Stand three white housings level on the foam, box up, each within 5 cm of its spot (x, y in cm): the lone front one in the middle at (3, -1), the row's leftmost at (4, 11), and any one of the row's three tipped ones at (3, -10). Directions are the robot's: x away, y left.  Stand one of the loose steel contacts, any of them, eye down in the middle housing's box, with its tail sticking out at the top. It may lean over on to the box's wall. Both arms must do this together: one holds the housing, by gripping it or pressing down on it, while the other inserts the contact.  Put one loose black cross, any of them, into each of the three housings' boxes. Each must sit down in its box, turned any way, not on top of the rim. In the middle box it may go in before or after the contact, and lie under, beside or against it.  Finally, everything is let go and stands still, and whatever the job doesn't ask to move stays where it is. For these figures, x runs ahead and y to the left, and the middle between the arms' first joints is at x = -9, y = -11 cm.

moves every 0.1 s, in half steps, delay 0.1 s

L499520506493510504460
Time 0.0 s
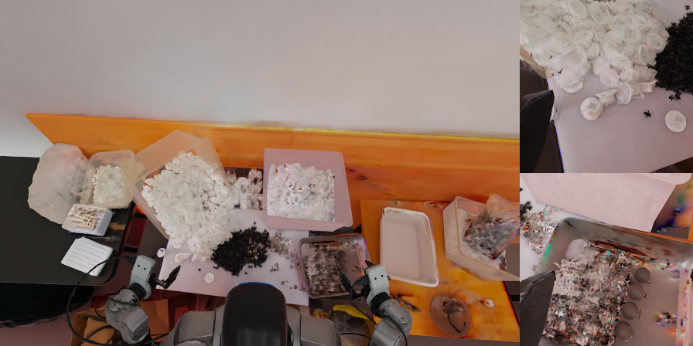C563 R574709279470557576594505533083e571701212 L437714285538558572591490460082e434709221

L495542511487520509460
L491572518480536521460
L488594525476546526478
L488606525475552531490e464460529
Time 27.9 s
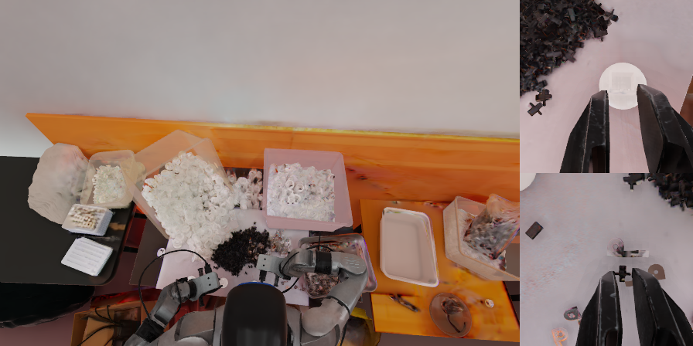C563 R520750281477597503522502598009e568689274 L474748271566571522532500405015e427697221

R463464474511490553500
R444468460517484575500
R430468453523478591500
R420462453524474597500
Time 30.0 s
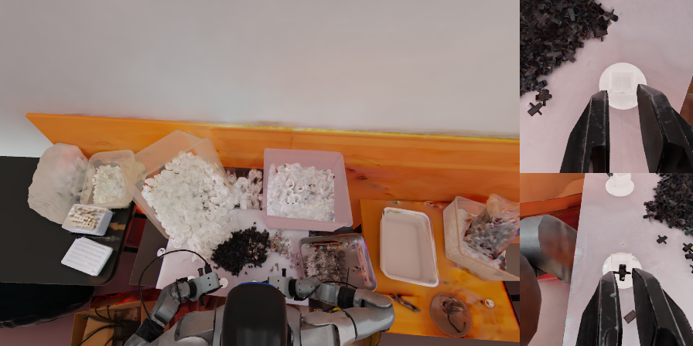C563 R505742268415553505507502600009e581693251 L474748271566571522532500405015e427697221

R482520502
R495518503
R501512504
R502506503501500497514
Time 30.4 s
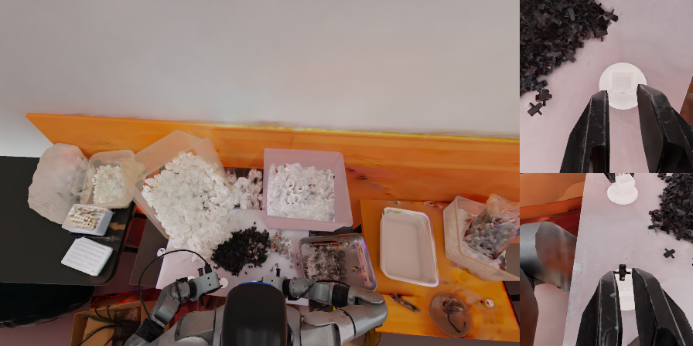C563 R501744268415552505507502600009e579697253 L474748271566571522532500405015e427697221

R501504502499500498514
R499502503500500500509
hold
hold
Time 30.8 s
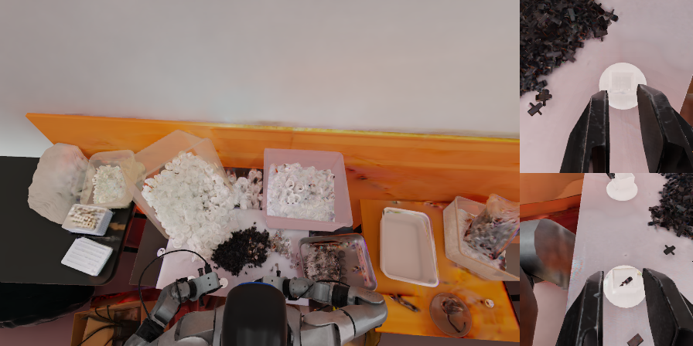C563 R501745268415553505508502600022e579697253 L474748271566571522532500405015e427697221

hold
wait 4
R514486503499494496500
R528470503500488493500
R533474509500460478489
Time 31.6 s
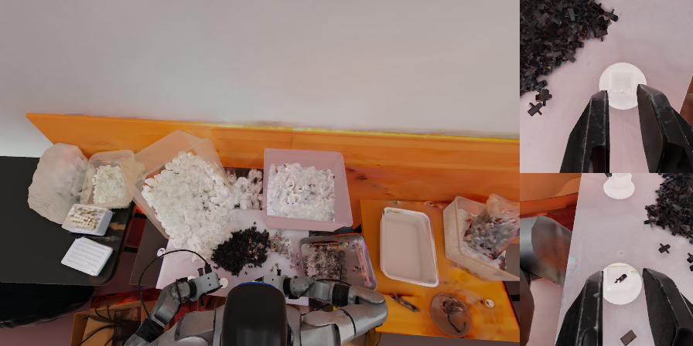C563 R503744269416554504505501600022e578695255 L474748271566571522532500405015e427697221

R530490516501434466489
R532504526506416452494
R543516531514414445500
R550522534524410446500e449492571
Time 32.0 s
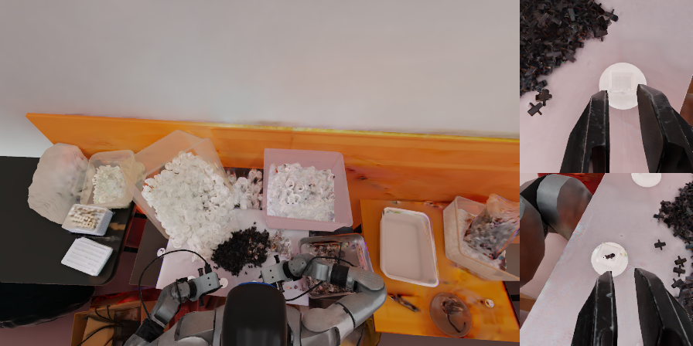C563 R507740273433570475464499593012e576689265 L474748271566571522532500405015e427697221

R552522537530410448500e448494559
R551518543540408456500
R549512547549406462500
R548512542551406473500
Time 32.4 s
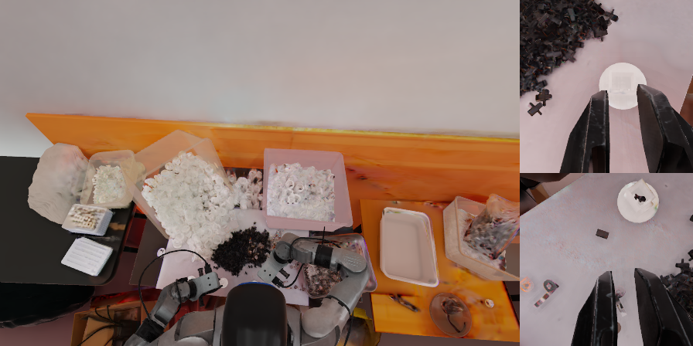C563 R514743278475589463418500557012e566687276 L474748271566571522532500405015e427697221

R545512542553408479500
R535510534543426488500
R523506528534444494500
R511502517519470497500
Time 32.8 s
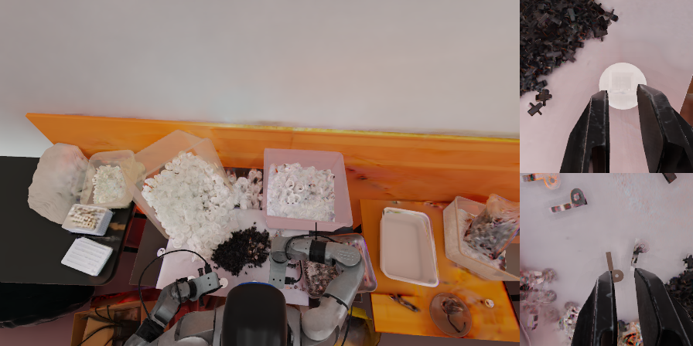C563 R521745283499599483401501510012e563683280 L474748271566571522532500405015e427697221

R505498514512488499500
R501496509
R498496508
R499496510
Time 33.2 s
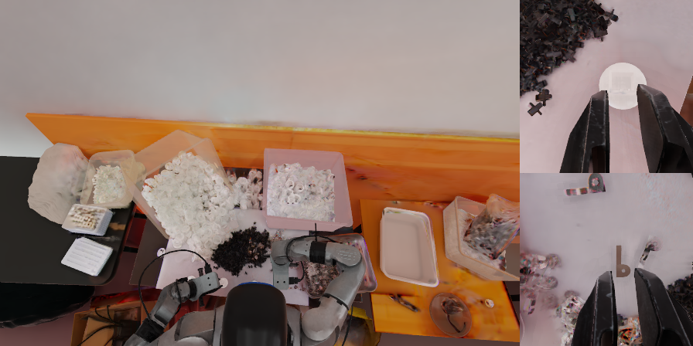C563 R522745284501599488400501500012e563683280 L474748271566571522532500405015e427697221

R499496510
R500496507
R500498507
R499498506
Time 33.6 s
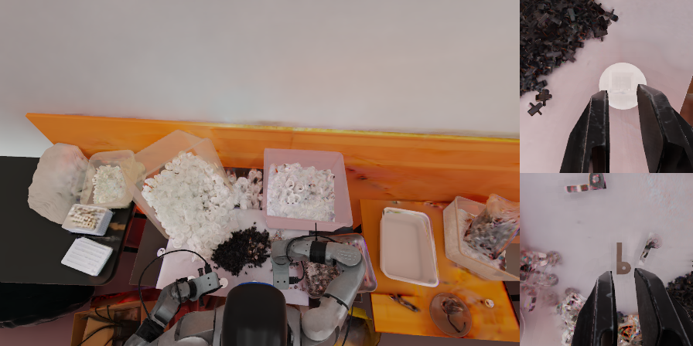C563 R522745285501599489400501500012e563683280 L474748271566571522532500405015e427697221

R501498504
hold
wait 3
R501514490507496500500
R503526479516492499500
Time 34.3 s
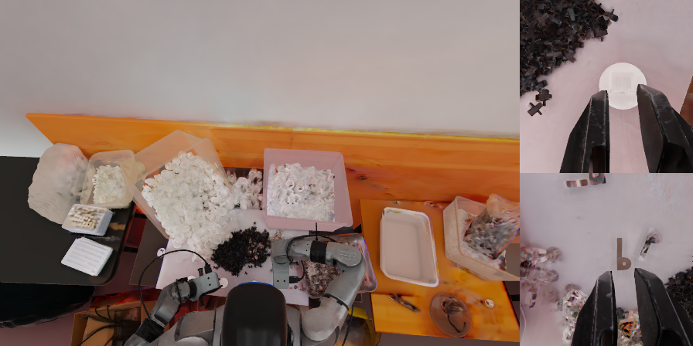C563 R522745285501600490400501501012e564683279 L474748271566571522532500405015e427697221

R504534478516492499500
R502534484510494501500
R502524492
R500514493
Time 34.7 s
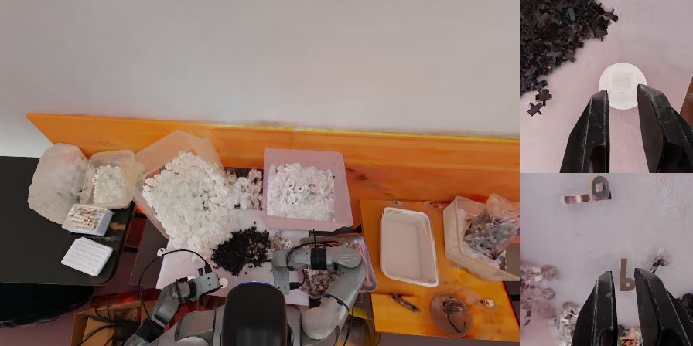C563 R522750283501600498400501497012e565686278 L474748271566571522532500405015e427697221

R501506494
R501504494
R500504493
R500504493
R500504493
R501504494
R501504494
R501504494
R501504494
R501502494
R501502494
R501502494499500498488
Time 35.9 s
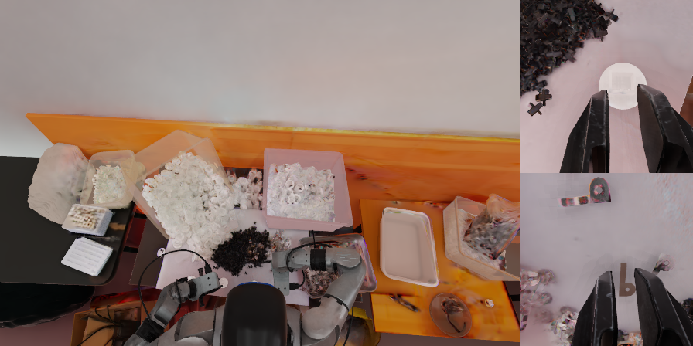C563 R522751283501600499400501497012e564686278 L474748271566571522532500405015e427697221

R501502494499500498488
R501502494
R501502494
R501498494
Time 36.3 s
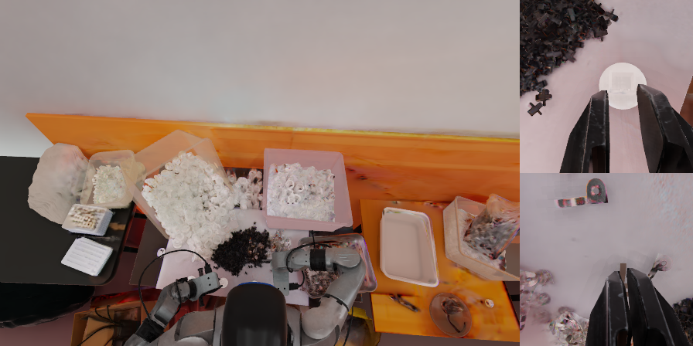C563 R522750283501600499400501497002e564686278 L474748271566571522532500405015e427697221

R502496496
R502494496
R502490499
R496472501496504501499
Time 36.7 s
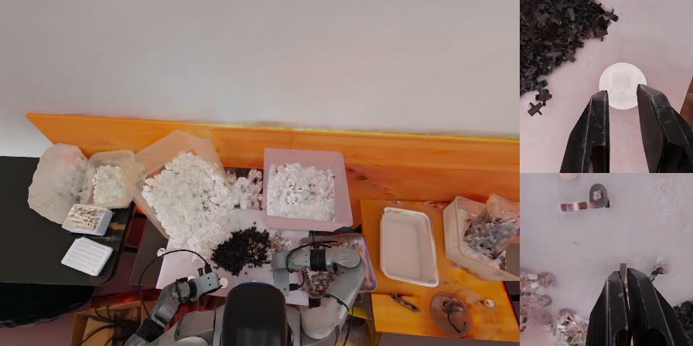C563 R522750282501600499400501496002e564686278 L474748271566571522532500405015e427697221

R488452501494508502499
R462450497476528504499
R441460491460546505499
R423472489446564510499
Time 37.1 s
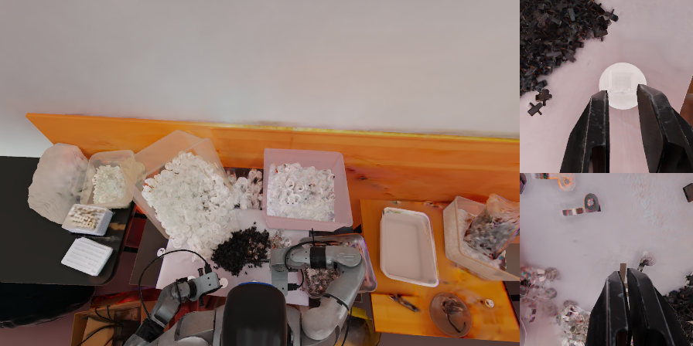C563 R519745280501599489400502504002e563685279 L474748271566571522532500405015e427697221

R420472492442572515499
R415474492441574523499
R415476492442574529499
R411478493447574536499
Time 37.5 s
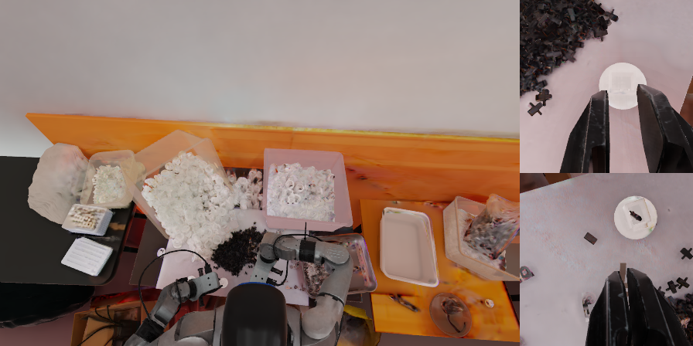C563 R506743276483589458409502542002e557691281 L474748271566571522532500405015e427697221

R409476494450574541499
R409476494456574546499
R410476495461572550499
R412478494469570555499
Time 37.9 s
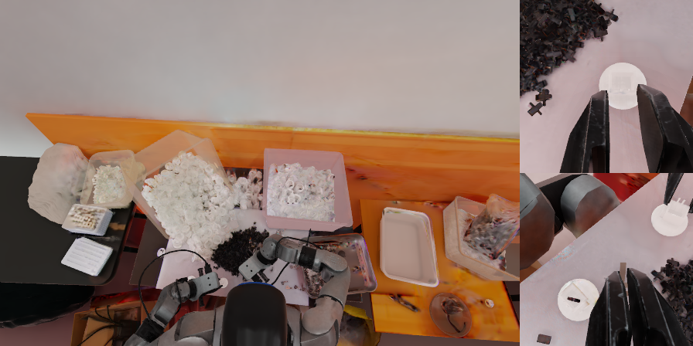C563 R491742272443565450436504577002e558700275 L474748271566571522532500405015e427697221

R412478494476566557499
R430478499486552548499
R447480504494538538499
R473484511500520522499
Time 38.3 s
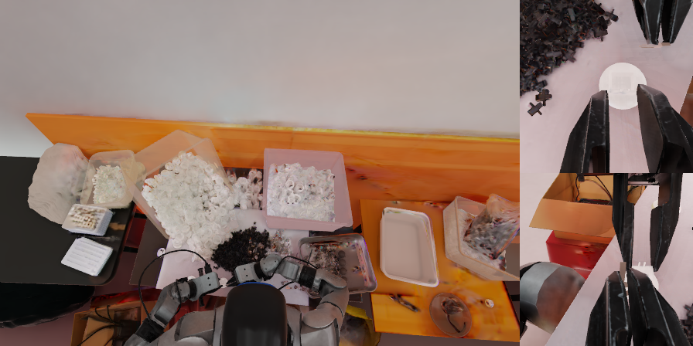C563 R478741269412537469468504595002e559711264 L474748271566571522532500405015e427697221

R488490511502510511499
R494490509505502504499
R497492507
R496492505
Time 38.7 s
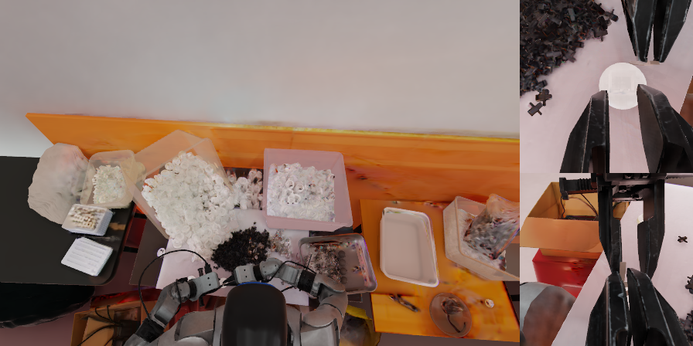C563 R476741270409532475474503597002e558713261 L474748271566571522532500405015e427697221

R496490505
R498492504
R498494501
R498496501
